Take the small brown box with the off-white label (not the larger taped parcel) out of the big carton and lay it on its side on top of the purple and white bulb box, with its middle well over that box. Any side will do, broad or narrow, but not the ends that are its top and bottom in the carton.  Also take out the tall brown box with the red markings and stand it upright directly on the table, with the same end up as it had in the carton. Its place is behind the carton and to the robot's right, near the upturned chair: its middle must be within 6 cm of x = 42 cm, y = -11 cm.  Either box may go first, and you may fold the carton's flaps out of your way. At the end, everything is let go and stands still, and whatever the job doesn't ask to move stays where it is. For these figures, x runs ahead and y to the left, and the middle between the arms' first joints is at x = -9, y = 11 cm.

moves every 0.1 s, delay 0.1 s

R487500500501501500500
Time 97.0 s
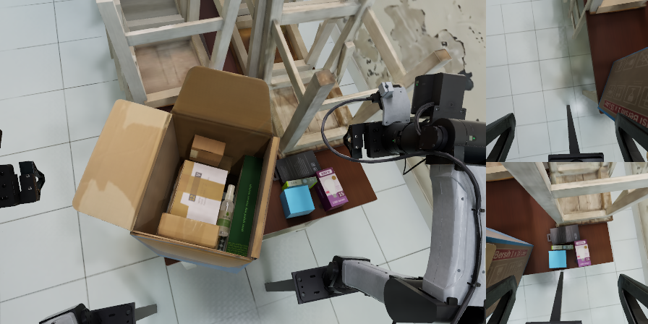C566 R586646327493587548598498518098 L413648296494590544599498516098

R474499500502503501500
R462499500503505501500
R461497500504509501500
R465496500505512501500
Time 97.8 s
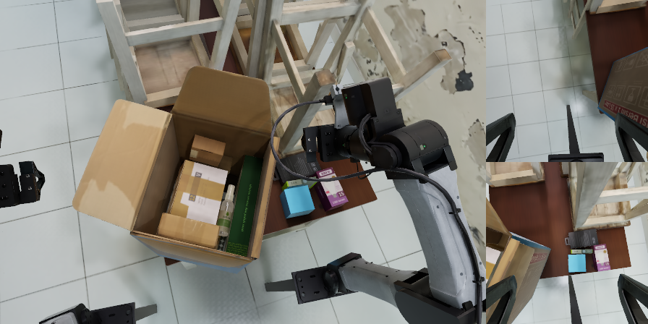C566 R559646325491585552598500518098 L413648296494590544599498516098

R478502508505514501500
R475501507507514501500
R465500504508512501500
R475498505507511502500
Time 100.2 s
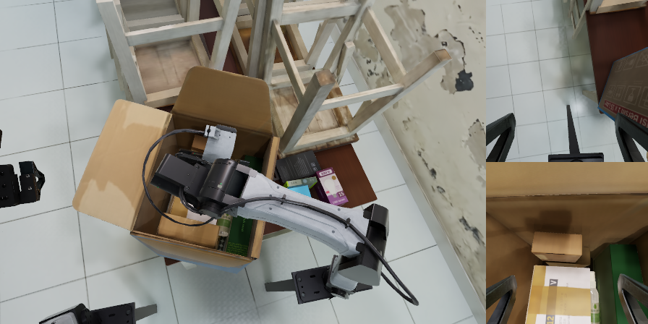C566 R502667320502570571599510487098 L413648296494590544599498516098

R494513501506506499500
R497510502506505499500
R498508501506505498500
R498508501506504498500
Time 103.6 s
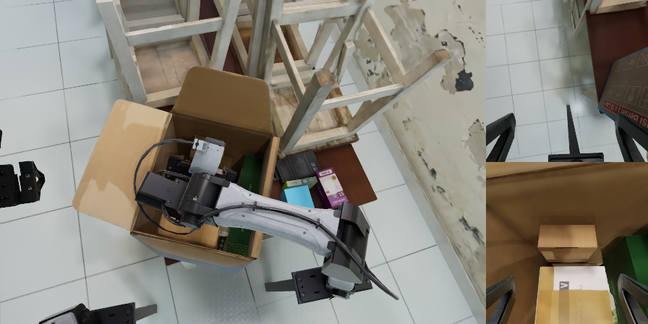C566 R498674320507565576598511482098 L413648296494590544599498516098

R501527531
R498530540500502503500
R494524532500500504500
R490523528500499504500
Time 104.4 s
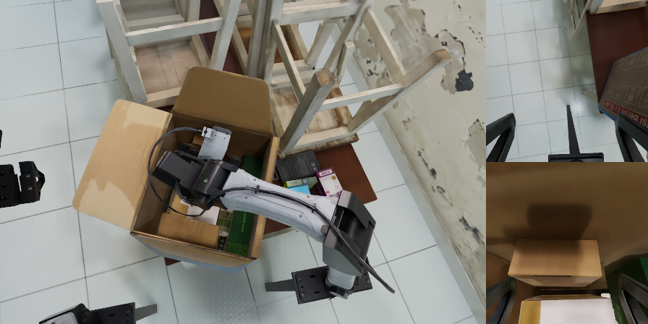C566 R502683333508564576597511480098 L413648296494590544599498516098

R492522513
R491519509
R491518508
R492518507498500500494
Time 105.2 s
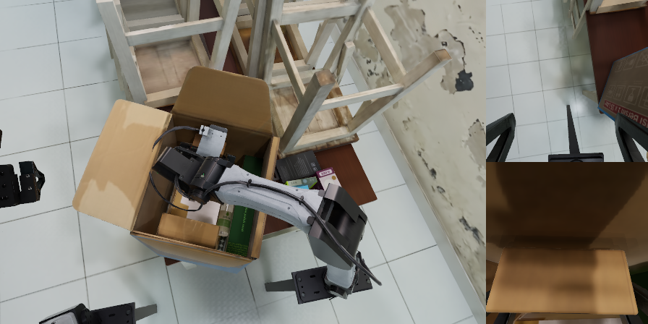C566 R500689336508566575598510481083 L413648296494590544599498516098

R499497501501500501488
R499498501501500500488
R500498501501501500488
R500498501501501500488
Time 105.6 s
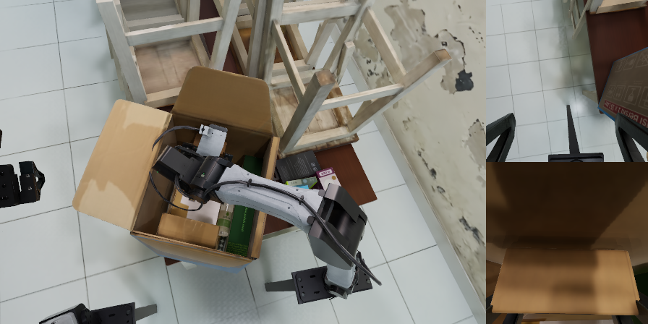C566 R500689336507566575598510481076 L413648296494590544599498516098

R500498501501501501494
R500498501501501501494
R501485499501501500494
R503472498501500500504
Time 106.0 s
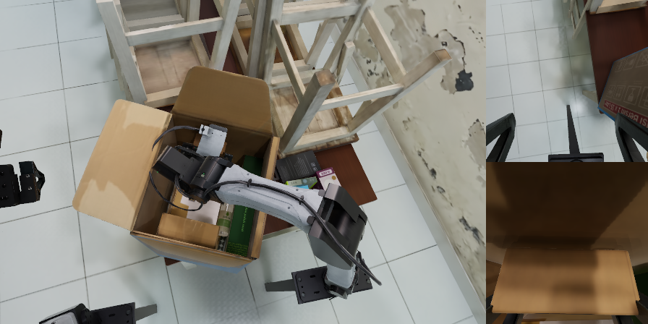C566 R500689336507566575598511481076 L413648296494590544599498516098

R508453490499501502500
R515441482498502503500
R526430476496504506500
R534421474494506510500
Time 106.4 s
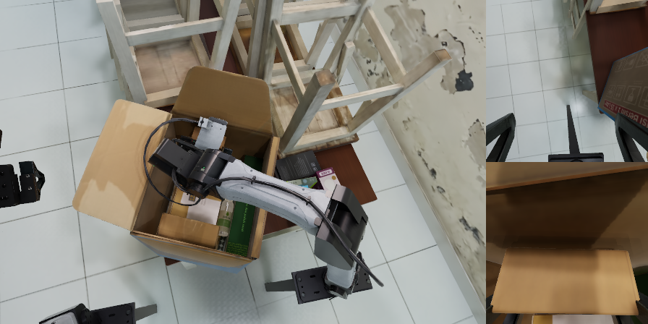C566 R500677336507566575597513479076 L413648296494590544599498516098

R530439477495505508500
R536446479493506510500
R543453479490507510500
R547453481488508512500
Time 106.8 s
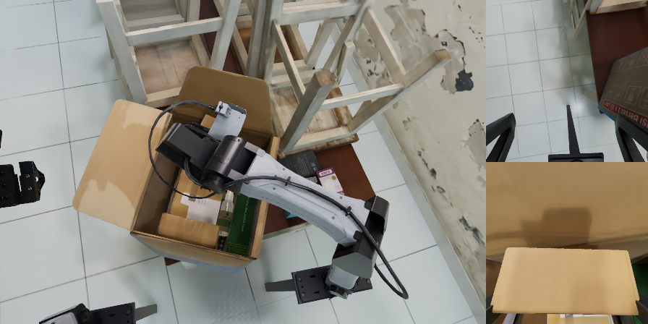C566 R507660331503569572594522474076 L413648296494590544599498516098

R550447483489509514500
R540461483492506510500
R526479483494503505500
R515494484495501502500
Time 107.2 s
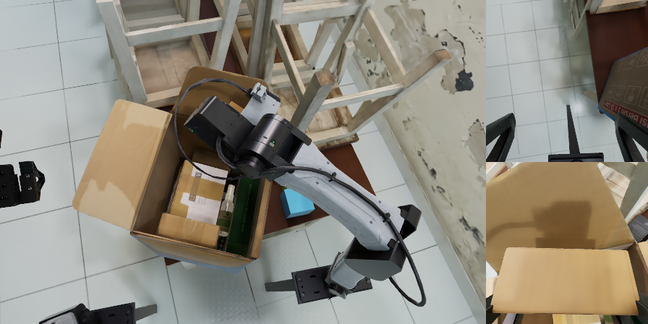C566 R516647331501573568589531466076 L413648296494590544599498516098

R509498487496500501500
R507496489497500501500
R507495490
R507494492
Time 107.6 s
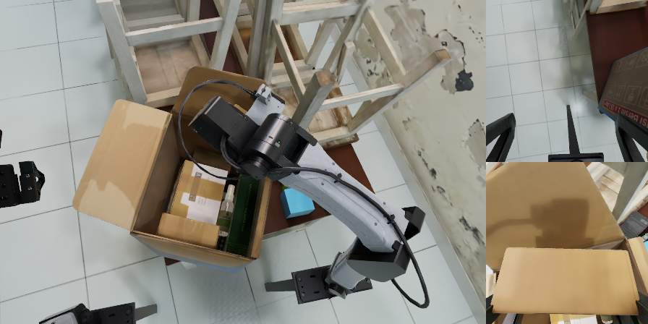C566 R518648329502576566588529464076 L413648296494590544599498516098

R506493494
R504493497
R502495499
hold
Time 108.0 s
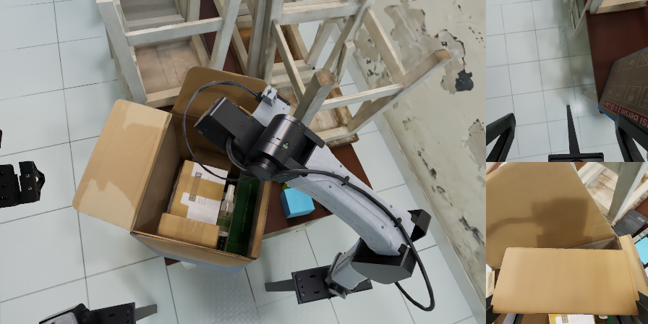C566 R520646327500576565588531464076 L413648296494590544599498516098

R498501501
R498501501
R498501501
R498501501
R499501501
R499502501
R499502501
R499502500
R499502500
R499502501
R499502501
R499502501
R499502500
R499502500
R514493500497503505500
R529483500494505510500
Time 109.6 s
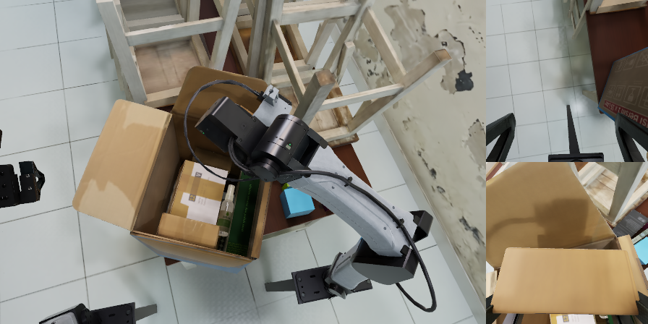C566 R520646327500576565588531464076 L413648296494590544599498516098

R542481499492507514500
R551477496492508517500
R548479490493507517500
R545494487491505515500
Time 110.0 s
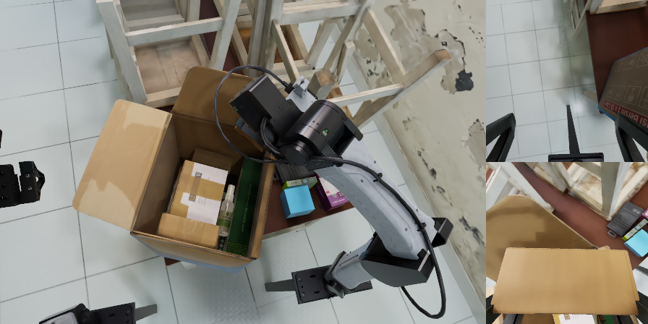C566 R532641329497580560580538453076 L413648296494590544599498516098

R541510489488505513500
R536518491488504512500
R532520493489503512500
R528521494490502514500
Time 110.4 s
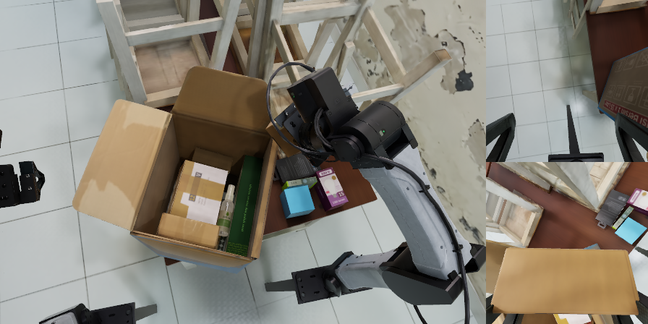C566 R549644327494587550568540438076 L413648296494590544599498516098

R526520497492502515500
R523522499493502515500
R520523500494501515500
R519525501494500515500
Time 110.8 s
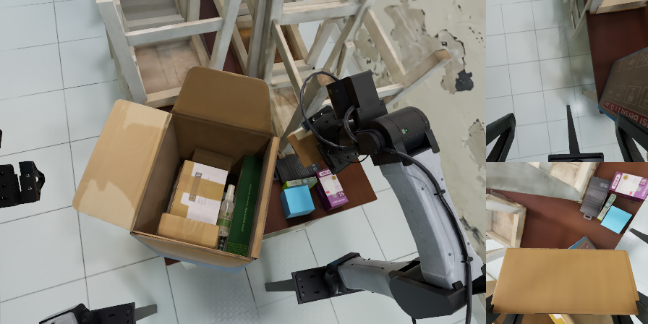C566 R562654325489592538556537426076 L413648296494590544599498516098

R509515502498498512500
R508516503499498512500
R509519503498498513500
R517526503496500514500
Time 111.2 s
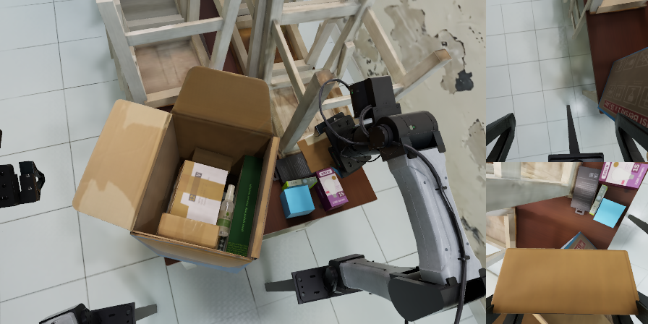C566 R569662325483593531549536420075 L413648296494590544599498516098

R511517503499499511500
R508519504499498511500
R509523506497498512500
R517532506494501513500
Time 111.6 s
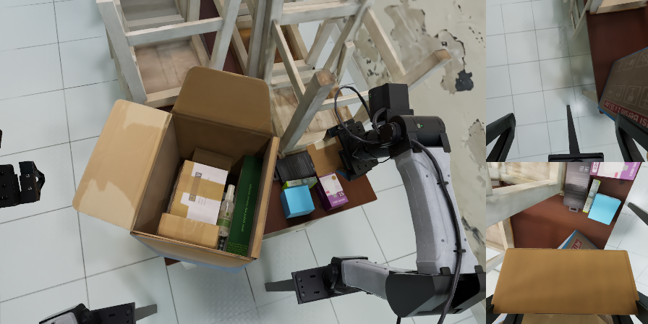C566 R575667326478594527543534416075 L413648296494590544599498516098

R511525506496500510500
R508527505496499511500
R510527505497499512500
R516535505494501513500
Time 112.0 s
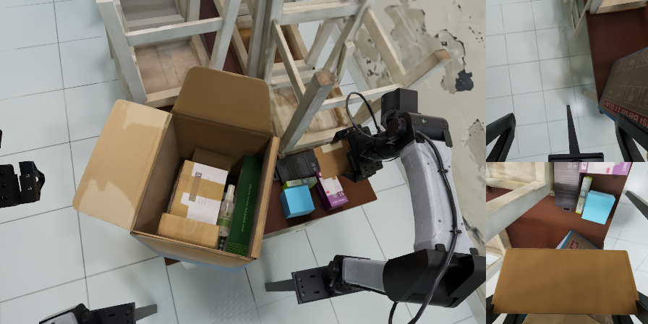C566 R582677327471593520535530411075 L413648296494590544599498516098

R511528504496500511500
R508527504496500511500
R510527504496500512500
R516535504494503514500
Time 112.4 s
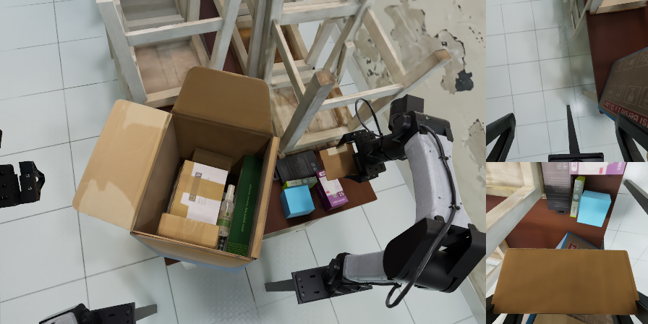C566 R589685329465592515529526408075 L413648296494590544599498516098

R510529502495502511500
R507528501496501512500
R508528502496502512500
R513536502494504514500
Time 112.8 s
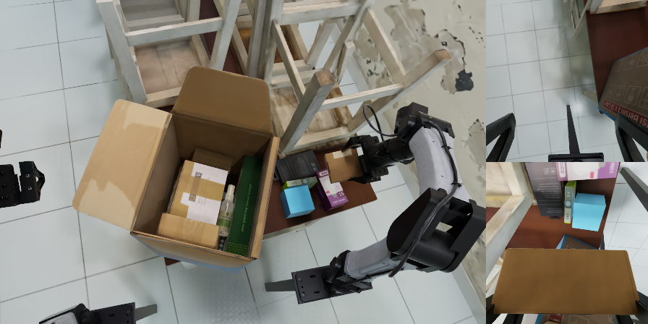C566 R595695330459591509522520405075 L413648296494590544599498516098

R509528501496503511500
R507526501497503511500
R506526502497503512500
R510535502494505514500
